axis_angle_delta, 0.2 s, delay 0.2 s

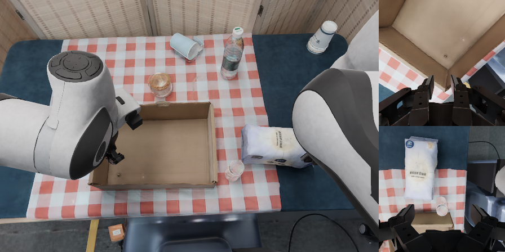R 320 -254 304, -5 2 -100, -100 2 5, 85. L 341 197 203, -6 18 -98, -76 -64 -7, 28. Camera 144 -9 792, 40 -1 -92, -4 -100 -1

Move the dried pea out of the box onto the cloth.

left position: -0.1 -0.1 -12.2; rotation: 0.21 0.03 0.98 17.0; gripper: 2.8
